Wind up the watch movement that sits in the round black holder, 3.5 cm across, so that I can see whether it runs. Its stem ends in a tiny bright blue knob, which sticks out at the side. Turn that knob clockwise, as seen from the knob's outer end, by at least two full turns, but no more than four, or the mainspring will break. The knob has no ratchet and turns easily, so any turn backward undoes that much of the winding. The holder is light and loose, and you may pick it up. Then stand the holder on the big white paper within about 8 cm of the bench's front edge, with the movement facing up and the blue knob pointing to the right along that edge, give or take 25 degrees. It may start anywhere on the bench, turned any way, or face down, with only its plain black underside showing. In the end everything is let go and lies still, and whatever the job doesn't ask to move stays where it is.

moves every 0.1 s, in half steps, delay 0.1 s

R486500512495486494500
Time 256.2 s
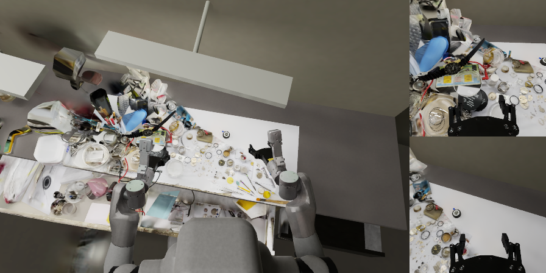C566 R558762359481557580598502522070e594755240 L454770354514558580599495486070e427760231

R471502523488470488500
R467496541488464486500
R466492548490466485500e570444611
R459494553490466485500e560432618
R462496559491466482500
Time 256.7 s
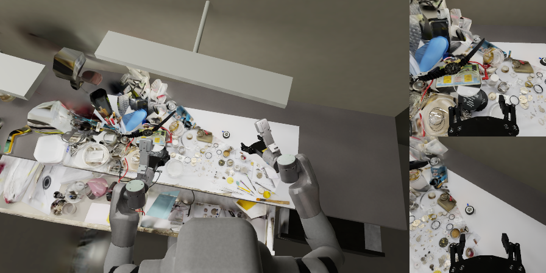C566 R548764365466567566588498547070e604748257 L454770354514558580599495486070e427760231

R478492542495480489500
R479494544497482488500
R459510544490472489500
R471502541495480489500e509434573
R477504545497480488500e501432571
